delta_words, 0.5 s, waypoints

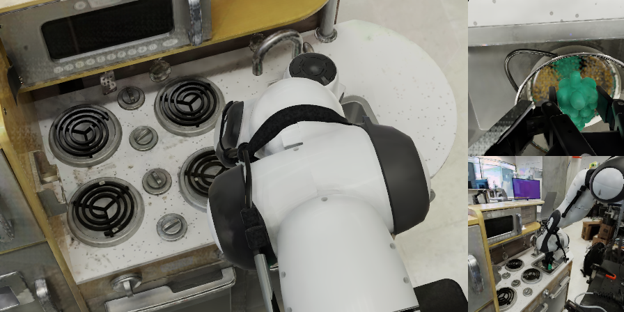R 119 1237 720, 2 100 9, -96 5 -27, 41. Camera 1290, 0 86 52, 100 0 0

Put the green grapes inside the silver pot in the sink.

R left 5 down 19 away 9 tipaway 1 cw 1 tipleft 2 close 39
